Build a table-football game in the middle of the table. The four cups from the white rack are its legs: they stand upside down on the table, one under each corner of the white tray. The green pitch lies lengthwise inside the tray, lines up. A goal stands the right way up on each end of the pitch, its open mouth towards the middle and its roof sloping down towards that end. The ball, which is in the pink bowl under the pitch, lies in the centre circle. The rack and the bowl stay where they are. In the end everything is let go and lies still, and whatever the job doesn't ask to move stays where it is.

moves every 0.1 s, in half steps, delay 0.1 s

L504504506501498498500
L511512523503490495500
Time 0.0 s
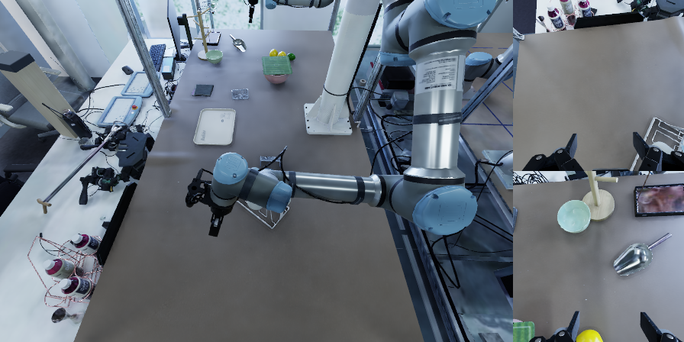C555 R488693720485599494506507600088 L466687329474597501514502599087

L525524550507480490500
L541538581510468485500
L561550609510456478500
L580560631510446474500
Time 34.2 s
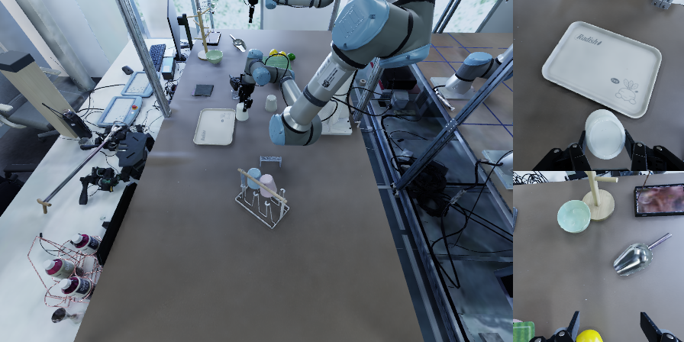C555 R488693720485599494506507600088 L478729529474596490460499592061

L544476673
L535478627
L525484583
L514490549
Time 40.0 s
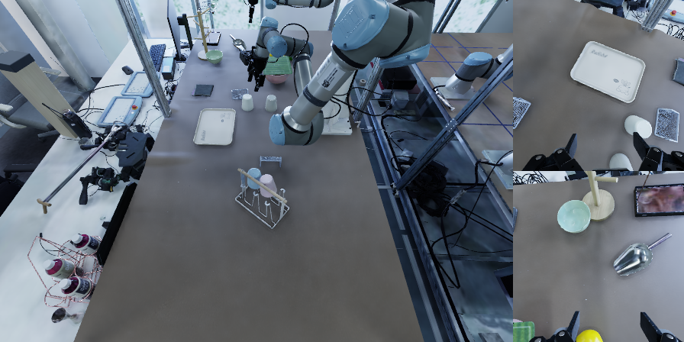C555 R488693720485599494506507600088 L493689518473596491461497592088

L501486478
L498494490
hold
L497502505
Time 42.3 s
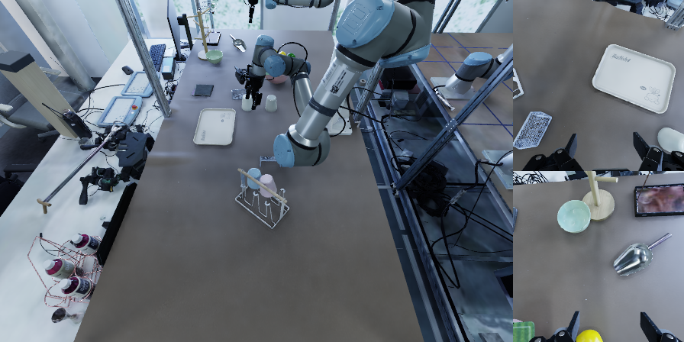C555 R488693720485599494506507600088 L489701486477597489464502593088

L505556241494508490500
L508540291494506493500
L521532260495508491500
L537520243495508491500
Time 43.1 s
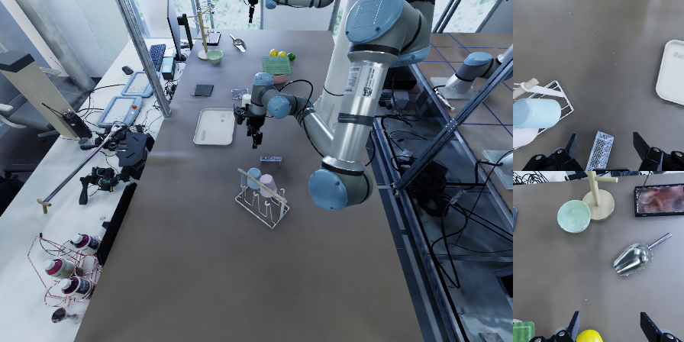C555 R488693720485599494506507600088 L494709431483597486471509595088

L567478311497506492500
L576470321499506493500
L578464340499506493500
L581462352501506494500
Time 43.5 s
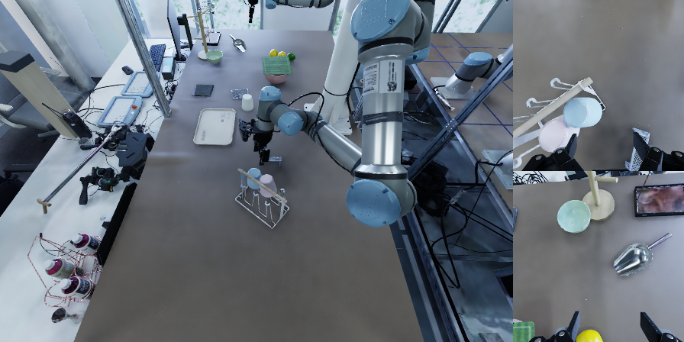C555 R488693720485599494506507600088 L503707407486598485474511596088

L575462374501506494500
L561470405500504496500
L540478439
L523486465
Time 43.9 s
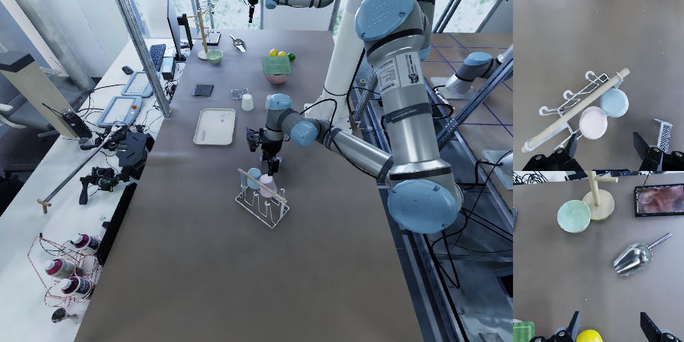C555 R488693720485599494506507600088 L511703394488598485476511596088

L511492481
L505496489
L501498494
hold
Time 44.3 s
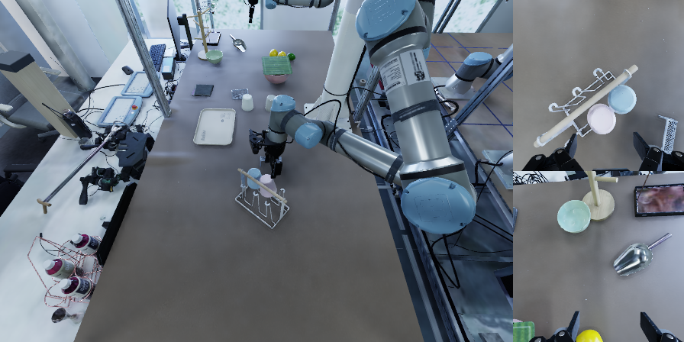C555 R488693720485599494506507600088 L513702391488598485476512596088

hold
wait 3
L498514499499498497500
L497526496495496496500
L497536496494494495500
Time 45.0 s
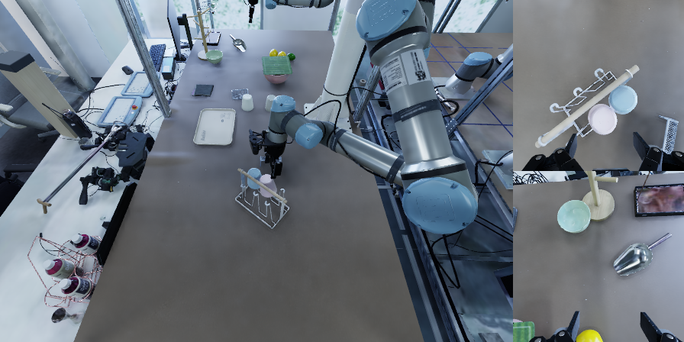C555 R488693720485599494506507600088 L513702390489598485476512596088

L497540496492492494500
L495544496494492495500
L496546494495494496500
L496548494
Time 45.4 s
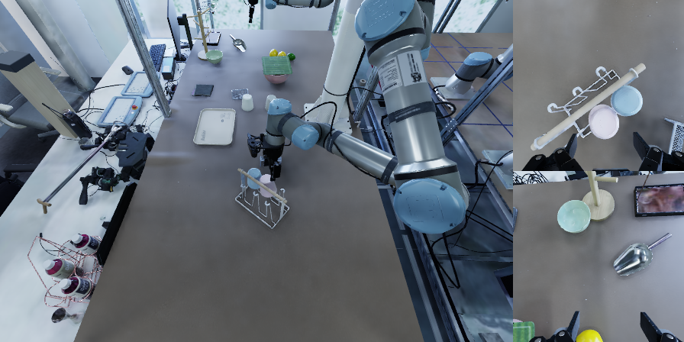C555 R488693720485599494506507600088 L513707390492598482473515595088

L496544494
L496544494
L496546494
L496548494
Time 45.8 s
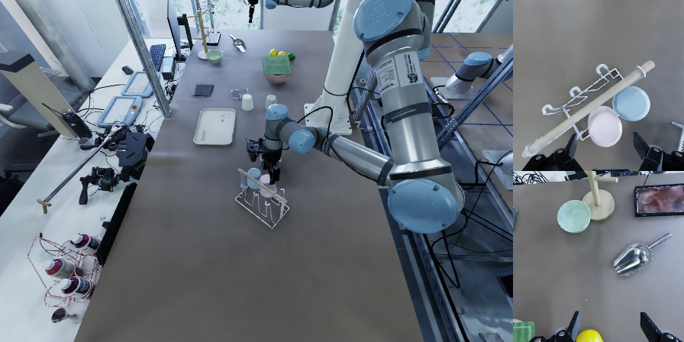C555 R488693720485599494506507600088 L512712389492598481473516595088

L496546494
L497534496500500500460
L499522497500500500460
L500512500500500500460
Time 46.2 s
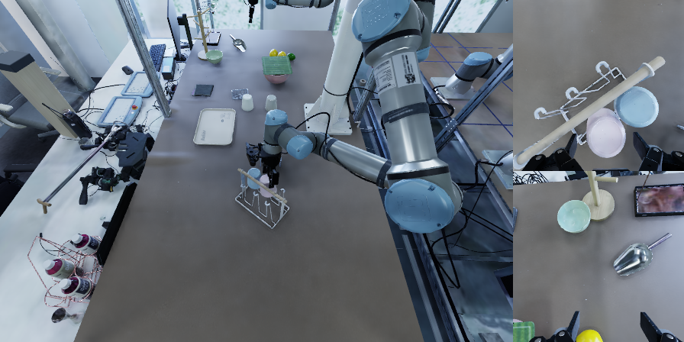C555 R488693720485599494506507600088 L512717388493598481473516595088

L500506500
L499504502500500500460
L499502502500500500460
L499502502500500500460
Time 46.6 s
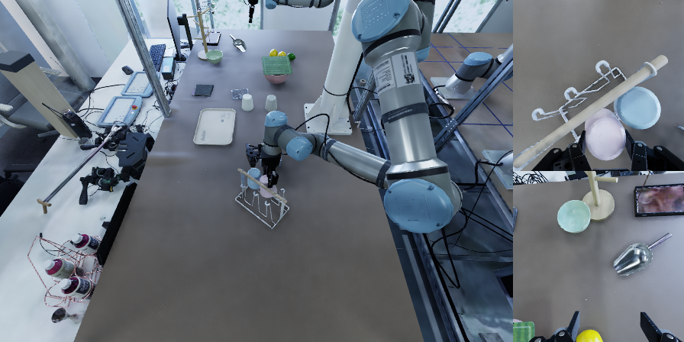C555 R488693720485599494506507600088 L511718388492598481473516595061

L502502501500500500460
L502502501500500500460
hold
hold
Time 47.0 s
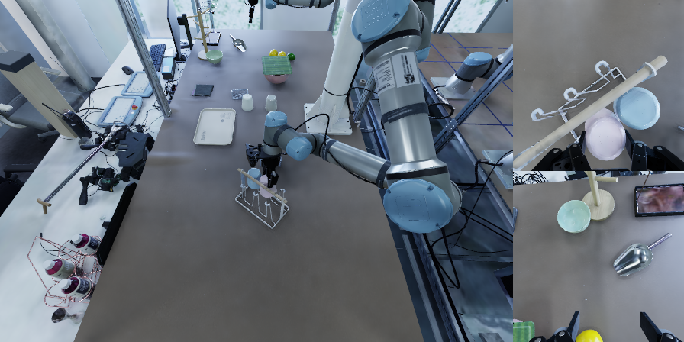C555 R488693720485599494506507600088 L511718388492598482473516595061

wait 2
L507496499504500506490
L512490499507500512490
L518482500515500520490
L523474502518500526490
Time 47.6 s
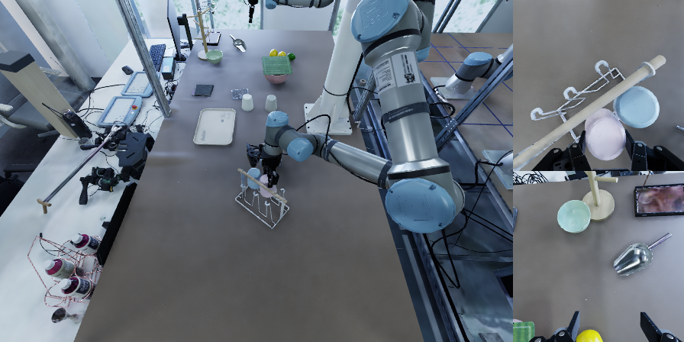C555 R488693720485599494506507600088 L512717388489598483472513595061

L523462507519500525490
L524452509518500522490
L522426510513500515490
L518406513508500511490
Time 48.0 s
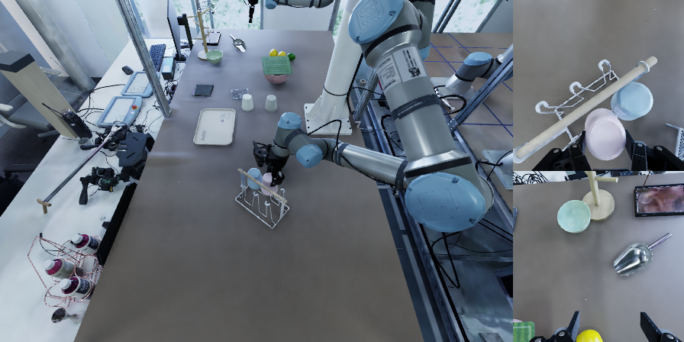C555 R488693720485599494506507600088 L515713388479597491471503596061

L513378510504500506490
L507356508
L507348519
L505346531
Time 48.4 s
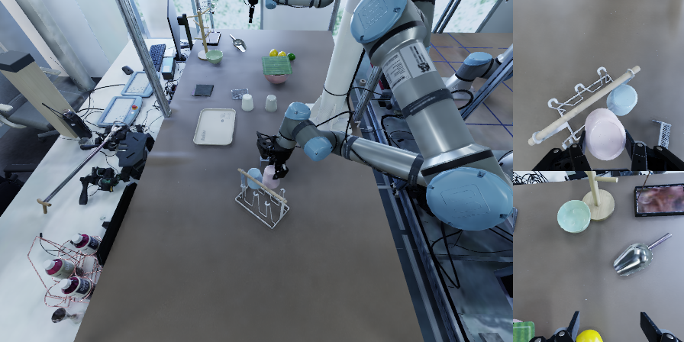C555 R488693720485599494506507600088 L516698390477597493471501596061

L506356558
L506368580
L504404571
L504436553
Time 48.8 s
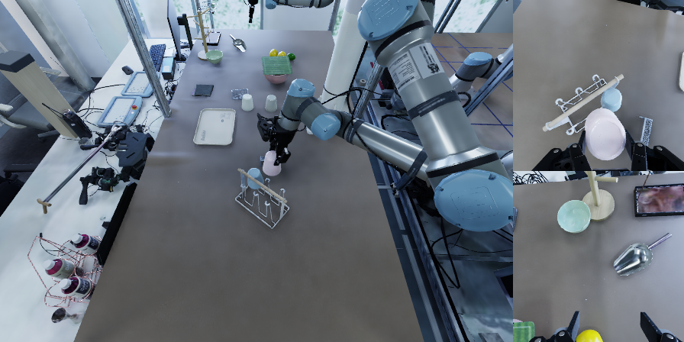C555 R488693720485599494506507600088 L516682397477597492471501596061

L503464530
L501480516
L501490507
L501494503
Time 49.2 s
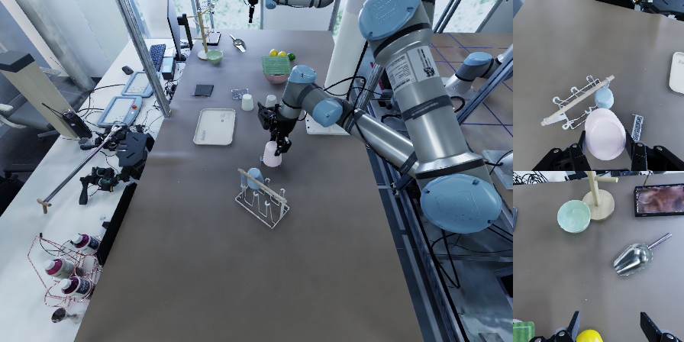C555 R488693720485599494506507600088 L517677401477597492471501596061

hold
hold
hold
L499504497
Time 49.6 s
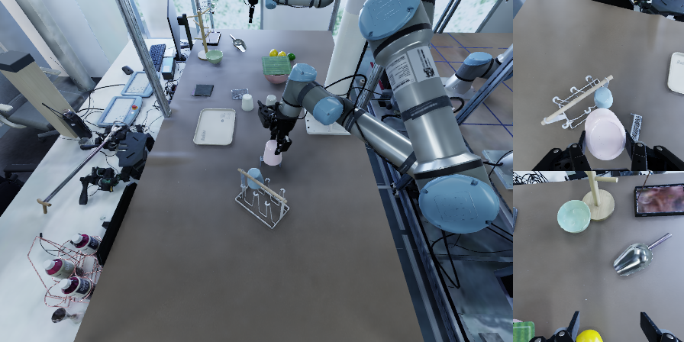C555 R488693720485599494506507600088 L517677401477597493472500596061

L499504497
L499504497
hold
hold
hold
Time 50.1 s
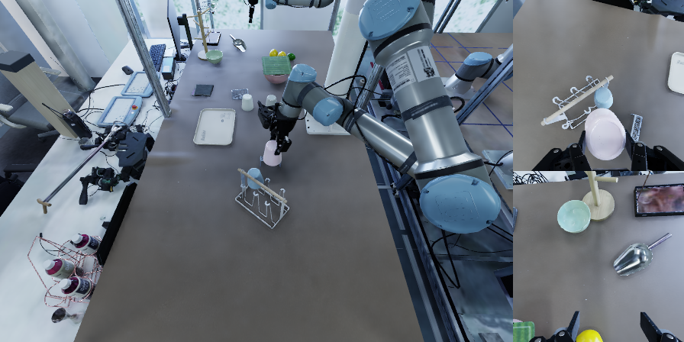C555 R488693720485599494506507600088 L517677401477597493472500596061

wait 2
L496508509
L480534528
L461572563
L441614611
L430656666
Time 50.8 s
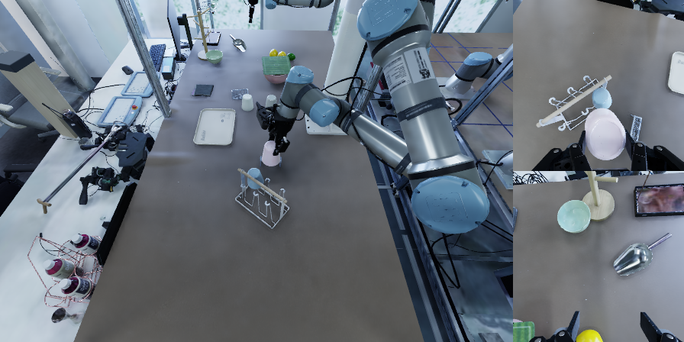C555 R488693720485599494506507600088 L514682405477597492471501596061

L444632646
L452652694
L471664743
L483632704
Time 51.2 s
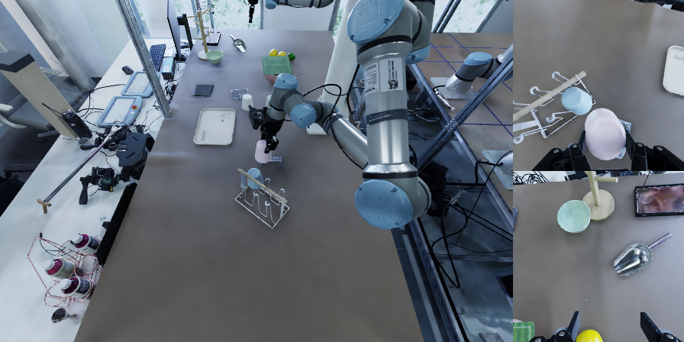C555 R488693720485599494506507600088 L506700425477597492471501596061

L505642752
L511602691
L535608735504500502490
L559606764506500501490
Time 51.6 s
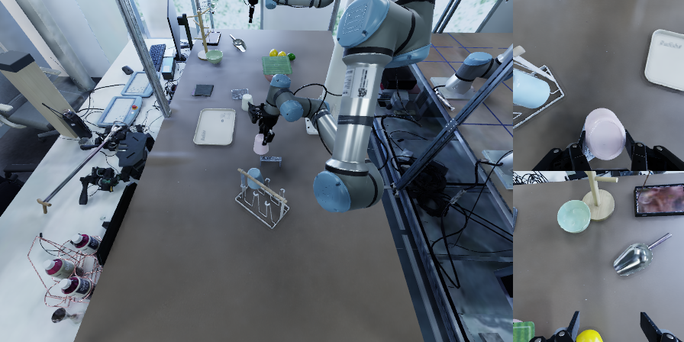C555 R488693720485599494506507600088 L506716452477597492471501596061

L554582718
L569576729506500501490
L574560710506500501490
L567546676
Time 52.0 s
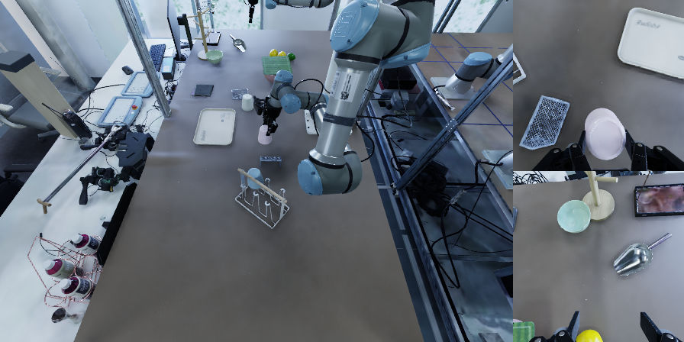C555 R488693720485599494506507600088 L513727479476597495471498596061

L551530626
L534516578
L520508543
L510504520
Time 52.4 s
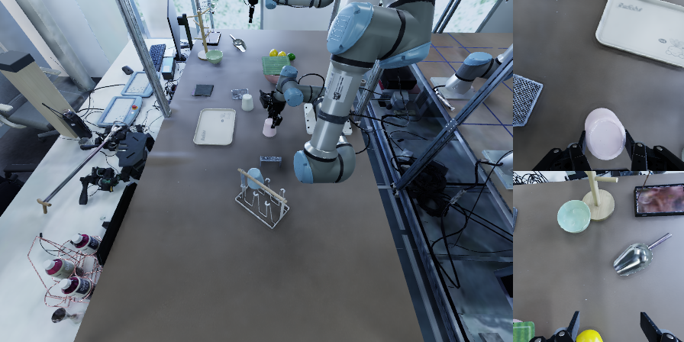C555 R488693720485599494506507600088 L519730494476597496471497596061

L505502509
L502500505
hold
hold
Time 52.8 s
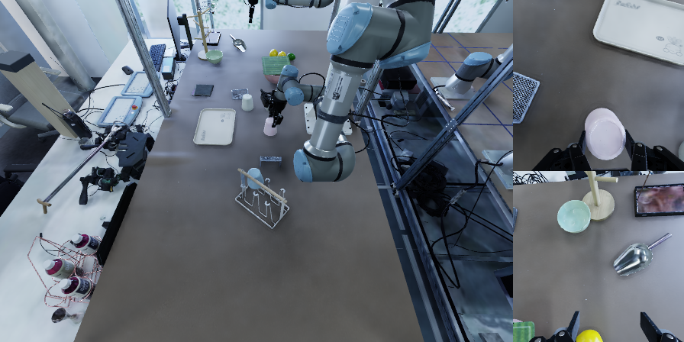C555 R488693720485599494506507600088 L519730495476597496471497596061

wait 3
L501512498
L501524498
L501536498
L501534498
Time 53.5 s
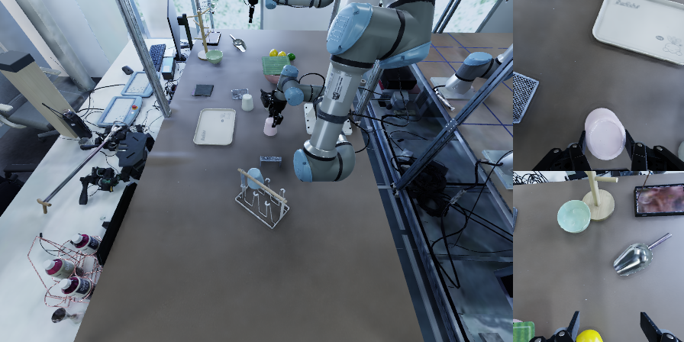C555 R488693720485599494506507600088 L520732495476597496471497596061

L501530498
L501524498
L501518498
L501514498
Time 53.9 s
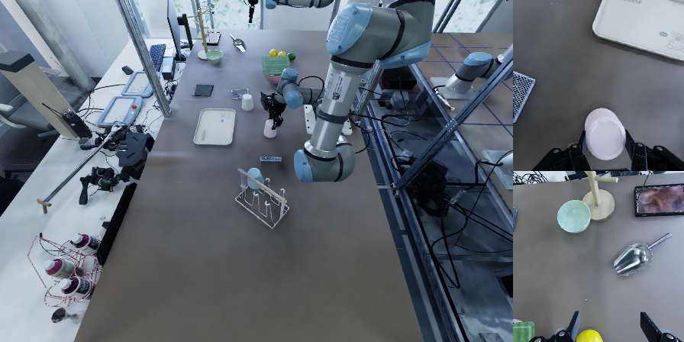C555 R488693720485599494506507600088 L520735495476597496471497596061

L501510498500500500527
L501508498500500500527
L501504498500500500527
L501504498500500500527
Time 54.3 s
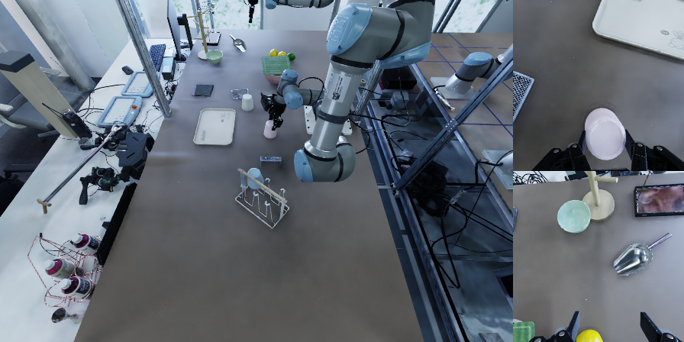C555 R488693720485599494506507600088 L520736495476597496471497596061

L501502498500500500527
L499502497500500500514
hold
hold
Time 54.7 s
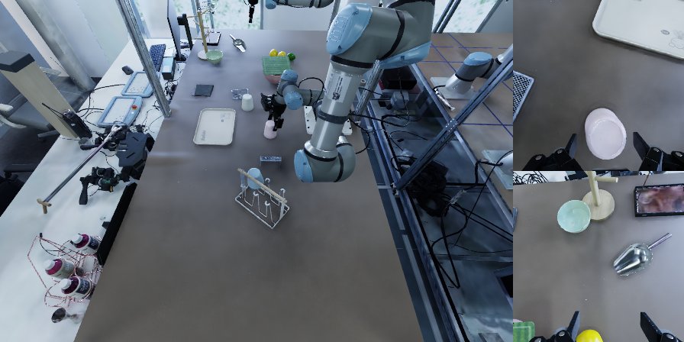C555 R488693720485599494506507600088 L520736495476597496471497596088

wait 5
L502488501
L505476503
L512450503
L518424504
L515412496
L508408488
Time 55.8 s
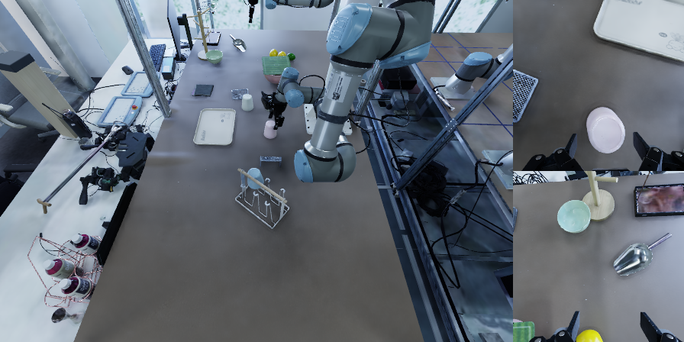C555 R488693720485599494506507600088 L521730495476597496471497596088

L500414471
L492420456
L493442459
L495462469
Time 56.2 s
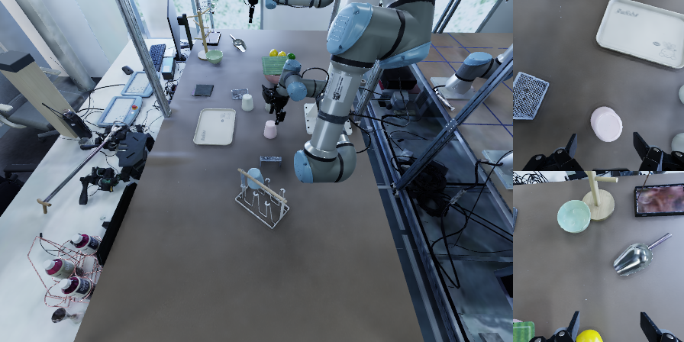C555 R488693720485599494506507600088 L521721491476597496471497596088

L498478481
L498488490
L500494496
hold
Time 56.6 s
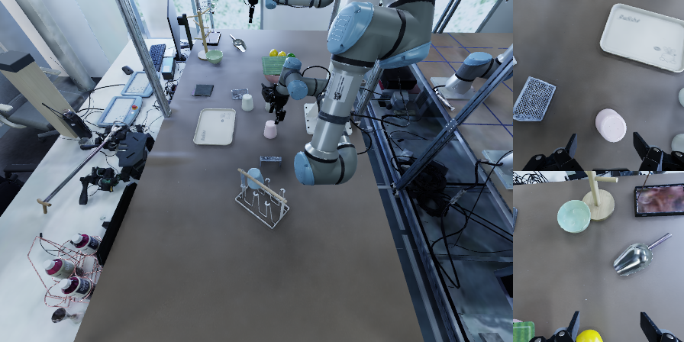C555 R488693720485599494506507600088 L521718489476597496471497596088

hold
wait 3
L487504481498496499500
L454506423497486496500
L412504339496470494500
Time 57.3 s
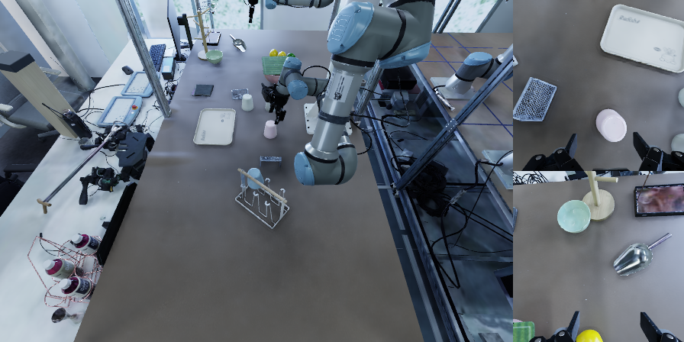C555 R488693720485599494506507600088 L520718488476597496471497596088

L376496242496452489500
L393492272498458490500
L390474213502446487500
L425474283502460492500
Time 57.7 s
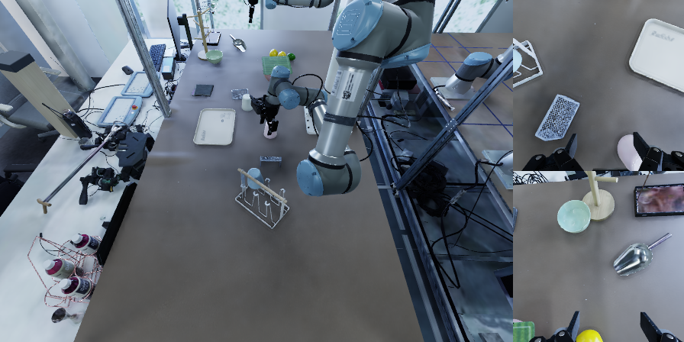C555 R488693720485599494506507600088 L506718461481598491455500589088

L430456232505448489500
L453462296504460491500
L464444253509448491500
L483432237513444491500
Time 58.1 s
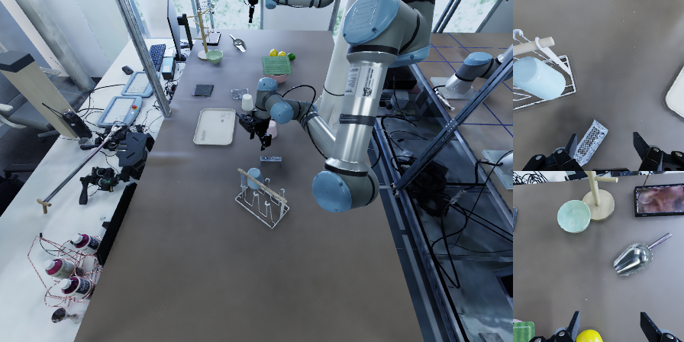C555 R488693720485599494506507600088 L499714436487598489441501581088

L492442288512454493500
L505440301512454493500
L512450349512464494500
L512464395508474497500
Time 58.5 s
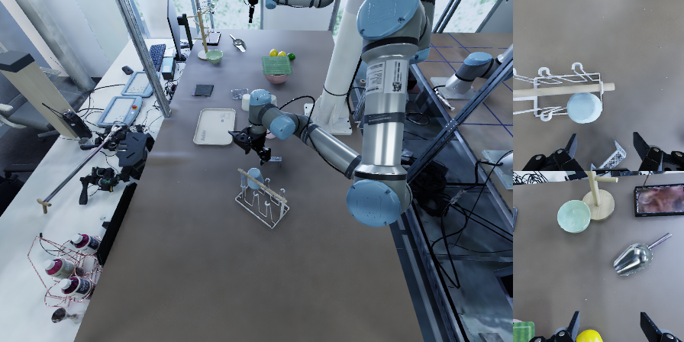C555 R488693720485599494506507600088 L497706406493599492424500565088

L508476435505484498500
L505488465503492499500
L503494484
L502496492
